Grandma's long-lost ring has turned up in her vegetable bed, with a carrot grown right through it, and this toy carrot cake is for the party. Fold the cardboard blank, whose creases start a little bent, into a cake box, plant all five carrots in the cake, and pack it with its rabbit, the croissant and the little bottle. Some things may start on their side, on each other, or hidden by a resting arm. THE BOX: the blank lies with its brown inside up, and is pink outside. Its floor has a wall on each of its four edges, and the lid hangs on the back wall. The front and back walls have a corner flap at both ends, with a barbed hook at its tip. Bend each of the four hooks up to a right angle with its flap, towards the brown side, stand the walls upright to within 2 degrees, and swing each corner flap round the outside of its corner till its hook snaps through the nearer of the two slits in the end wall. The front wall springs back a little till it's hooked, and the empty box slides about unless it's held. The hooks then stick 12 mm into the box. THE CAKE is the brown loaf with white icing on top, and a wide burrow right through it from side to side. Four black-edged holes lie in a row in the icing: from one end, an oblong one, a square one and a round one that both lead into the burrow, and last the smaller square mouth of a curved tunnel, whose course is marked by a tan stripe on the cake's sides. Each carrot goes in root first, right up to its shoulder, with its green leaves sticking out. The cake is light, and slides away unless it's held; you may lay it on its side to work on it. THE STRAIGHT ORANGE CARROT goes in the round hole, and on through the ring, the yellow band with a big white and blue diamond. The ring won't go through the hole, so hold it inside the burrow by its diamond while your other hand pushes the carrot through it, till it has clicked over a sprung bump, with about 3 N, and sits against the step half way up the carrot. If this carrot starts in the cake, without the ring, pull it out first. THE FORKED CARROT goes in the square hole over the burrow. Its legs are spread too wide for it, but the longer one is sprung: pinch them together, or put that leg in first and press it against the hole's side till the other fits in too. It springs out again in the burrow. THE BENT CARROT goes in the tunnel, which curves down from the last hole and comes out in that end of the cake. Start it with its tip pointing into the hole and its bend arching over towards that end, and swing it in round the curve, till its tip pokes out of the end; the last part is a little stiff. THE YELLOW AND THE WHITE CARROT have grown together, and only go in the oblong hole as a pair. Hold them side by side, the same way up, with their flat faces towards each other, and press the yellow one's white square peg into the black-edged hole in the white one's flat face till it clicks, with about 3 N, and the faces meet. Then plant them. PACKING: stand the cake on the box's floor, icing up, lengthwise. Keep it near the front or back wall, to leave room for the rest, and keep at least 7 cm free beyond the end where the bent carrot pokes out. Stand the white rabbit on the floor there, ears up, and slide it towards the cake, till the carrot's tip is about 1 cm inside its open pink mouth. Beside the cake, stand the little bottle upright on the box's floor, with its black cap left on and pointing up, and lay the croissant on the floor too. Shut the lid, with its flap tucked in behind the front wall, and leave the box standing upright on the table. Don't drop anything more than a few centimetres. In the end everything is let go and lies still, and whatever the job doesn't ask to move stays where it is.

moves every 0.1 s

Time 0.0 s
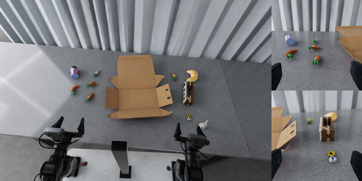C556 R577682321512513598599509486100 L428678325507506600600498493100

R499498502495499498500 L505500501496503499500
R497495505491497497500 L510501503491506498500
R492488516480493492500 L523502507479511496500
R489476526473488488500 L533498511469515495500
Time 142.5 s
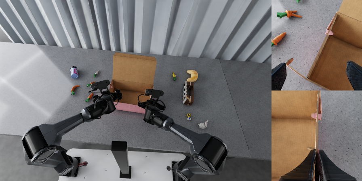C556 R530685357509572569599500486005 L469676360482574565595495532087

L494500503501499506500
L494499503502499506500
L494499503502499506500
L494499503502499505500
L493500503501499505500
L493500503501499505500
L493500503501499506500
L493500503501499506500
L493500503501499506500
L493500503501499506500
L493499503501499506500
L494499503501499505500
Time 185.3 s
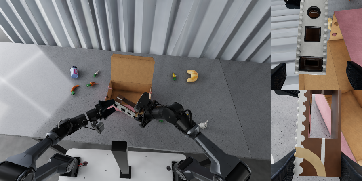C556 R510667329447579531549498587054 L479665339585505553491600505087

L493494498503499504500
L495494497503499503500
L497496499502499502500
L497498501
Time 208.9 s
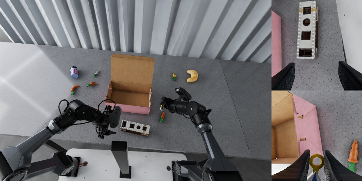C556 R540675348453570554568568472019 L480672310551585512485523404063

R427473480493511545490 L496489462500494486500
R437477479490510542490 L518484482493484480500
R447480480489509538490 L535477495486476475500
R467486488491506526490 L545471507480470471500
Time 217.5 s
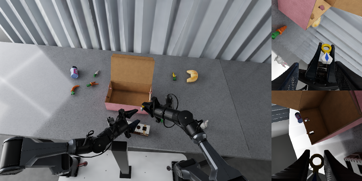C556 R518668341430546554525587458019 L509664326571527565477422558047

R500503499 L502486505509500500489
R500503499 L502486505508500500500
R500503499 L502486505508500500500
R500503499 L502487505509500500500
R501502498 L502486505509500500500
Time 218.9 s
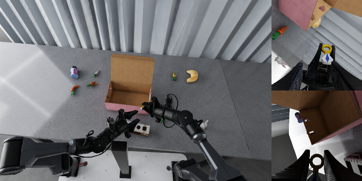C556 R518668341429546554525587458019 L509665326571527565477422559041

R501503498 L503485506509500500500
R501503498 L503485505509500500500
R501502498 L503485505509500500500
R501502498 L503485505509500500500
R501503499 L502485506509500500500
R500503498 L502485506509500500500
R500502498 L502485506509500500500
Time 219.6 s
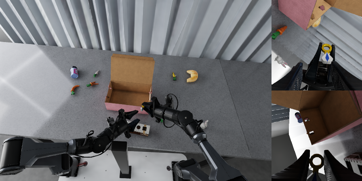C556 R518668341429546554525587458019 L509665326571527565477422558041

R501503498 L503486505509500500500
R501503499 L503486505508500500500
R501503499 L502486505508500500500
R501502498 L502486506509500500500
R501502498 L503486505509500500500
R501502499 L502486505508500500500
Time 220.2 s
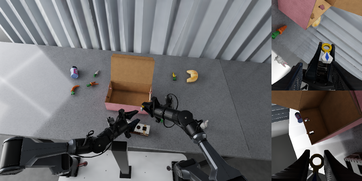C556 R518668341429546554525587458019 L510664326572527564477422558041

R500503498 L502486506508499500500
R500503498 L502486506509499500500
R501502499 L502486505509500500500
R501502499 L502486506508499500500
R501503498 L502486506509499500500
R501503498 L502486506509499501500
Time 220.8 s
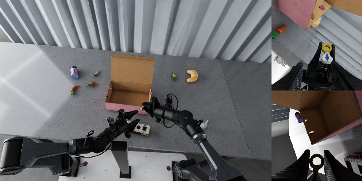C556 R518668341429546554525587458019 L509665326571527565477422559041

R501502498 L502486506509499500500
R501503498 L502486506509500500500
R501503498 L502485506509500500500
R501503498 L502486506509500500500
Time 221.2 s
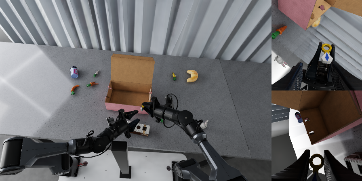C556 R518668341429546554525587458019 L509664326571527565477422558041

R501503499 L502486505509500501500
R501503499 L502486505509500500500
R500502499 L502486505509500500500
R500502499 L502486506508499500500
R501502499 L502486506508499501500
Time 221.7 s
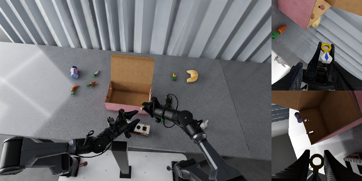C556 R518668341429546554525587458019 L509665326571527565477422558041

R501502499 L502486506509499501500
R500502499 L502485506509500500500
R500502499 L503484506509500500500
R501502499 L503485506509500500500
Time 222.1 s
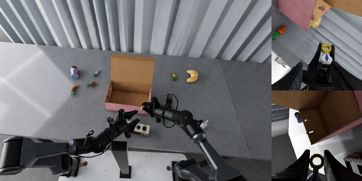C556 R518668341429546554525587458019 L509665326571527565477422558041

R500502499 L503485505509500500500
R500502499 L504481507511500500500
R501502499 L504477508513500500500
R501502499 L505474509515500499500
R500502499 L505471511516499499500
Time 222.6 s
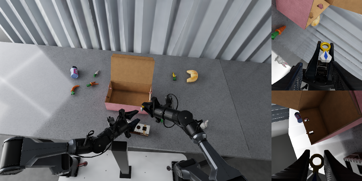C556 R518668341429546554525587458019 L510664326572526565478420556041

R500502499 L504473511514499499500
R501502499 L503475510512499499500
R501502499 L503479508510499499500
R500502499 L503481507509499499500
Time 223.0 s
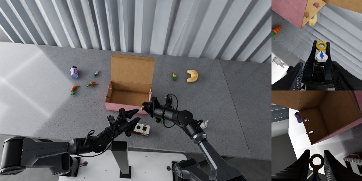C556 R518668341429546554525587458019 L510663327572524565478419554041

R500502499 L502487504506499499500
R500502499 L501492502503499499500
R500502499 L501492502503499499500
R501502499 L501491502504500500500
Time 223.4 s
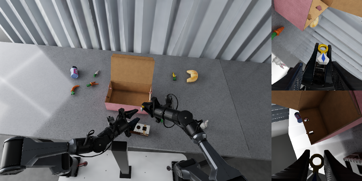C556 R518668341430546554525587458019 L509664327571526566476421557041

L502489502506500500500
L502487503508501500500
L502486503508501500500
L502486503508500500500
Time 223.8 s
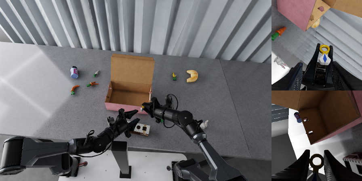C556 R518668341430546554525587458019 L509665326571527565477422558041

L502485503508500500500
L502485504509500500500
L502485504509500500500
L502484504509500500500
L502484504509500500500
L502484504509500500500
L502484504509500500500
L502484505509500500500
L502485505509500500500
L502484505509500500500
L502484505509500500500
L502484505509500500500
L502484505509500500500
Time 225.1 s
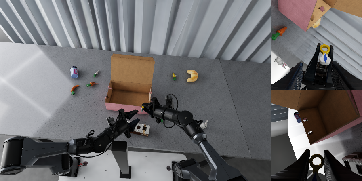C556 R518668341430546554526587458019 L509665326571527565477422558041

L502485505509500500500
L502486504508500499500
L501486504507500499500
L501487504507500499500
